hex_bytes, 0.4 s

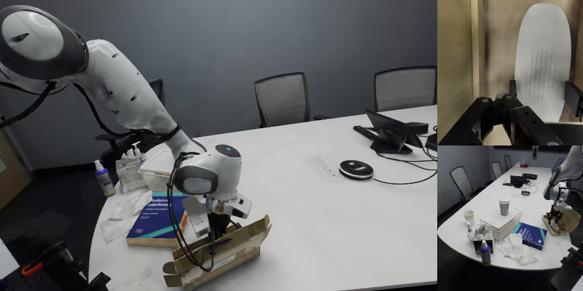R -80 607 474, -22 97 -9, -41 -1 91, 56. Camera 644, -5 46 89, 99 11 0

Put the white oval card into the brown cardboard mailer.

8018087E97F180F80233C
